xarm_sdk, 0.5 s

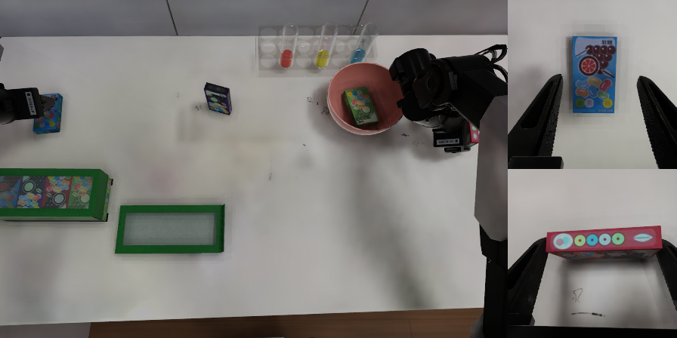R 453 -403 36, 10 -78 -62, -96 8 -25, 86. L 502 426 64, 54 4 -84, 7 -100 0, 63. Camera 183 14 622, 30 -1 -95, -2 -100 0
right.set_servo_cartesian([453.4, -402.9, 35.6, -157.7, -48.3, -111.7])
right.set_gripper_position(745)
left.set_servo_cartesian([502.4, 426.3, 63.6, -179.9, -32.5, 4.2])
left.set_gripper_position(546)

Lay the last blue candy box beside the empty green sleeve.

right.set_servo_cartesian([453.3, -402.9, 35.5, -157.7, -48.3, -111.7])
right.set_gripper_position(703)
left.set_servo_cartesian([505.3, 432.1, 17.7, -179.9, -32.4, 4.5])
left.set_gripper_position(502)
